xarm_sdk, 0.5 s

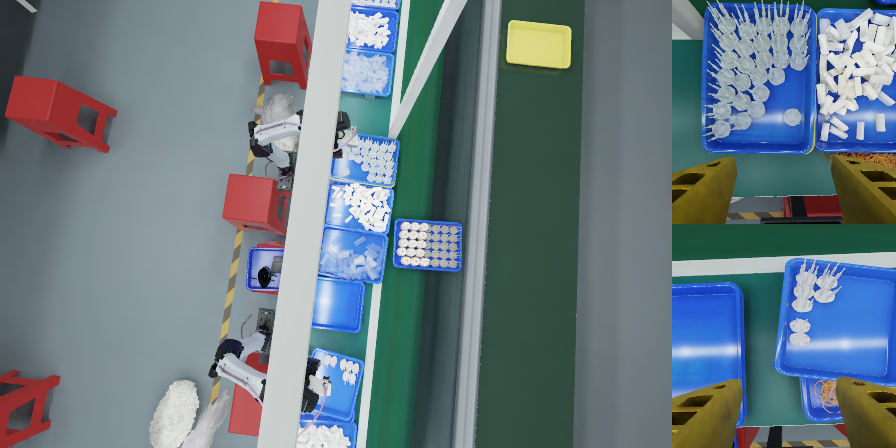R 282 -446 304, 48 -1 -88, -1 -100 0, 59. L 273 446 293, 44 -2 -90, 1 -100 3, 60. Camera 303 -4 1453, -1 11 -99, 99 12 0
right.set_servo_cartesian([281.9, -445.5, 303.5, 179.7, -28.9, -0.5])
right.set_gripper_position(534)
left.set_servo_cartesian([273.1, 446.5, 293.4, 178.2, -26.3, 1.1])
left.set_gripper_position(544)

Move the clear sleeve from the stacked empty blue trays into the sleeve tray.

right.set_servo_cartesian([278.6, -443.5, 306.0, 180.1, -29.2, -0.3])
right.set_gripper_position(544)
left.set_servo_cartesian([273.2, 446.6, 293.2, 178.1, -26.3, 1.1])
